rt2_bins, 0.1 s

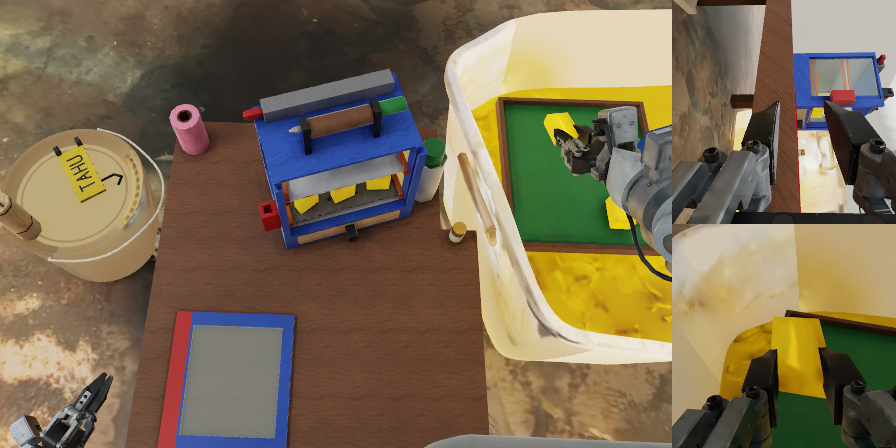R 605 -255 188, 79 24 -56, 29 -96 0, 26. L 226 455 3, 89 -45 0, 0 0 100, 29. Camera 94 79 969, 40 1 -92, 4 -100 0

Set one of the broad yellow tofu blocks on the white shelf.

0 116 138 132 129 127 130 193 128 128 128 128 128 128 180
